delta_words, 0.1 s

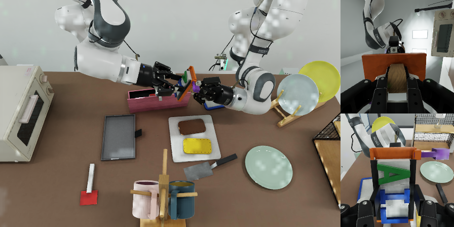R 49 602 573, 92 38 11, 11 2 -99, 50. L 91 627 584, -92 -38 -6, -38 92 -7, 25. Camera 894, 2 81 59, 100 -3 0

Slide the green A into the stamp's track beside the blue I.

R left 1 up 7 away 2 tipaway 0 open 1 L right 2 down 5 near 3 tipaway 1 close 25
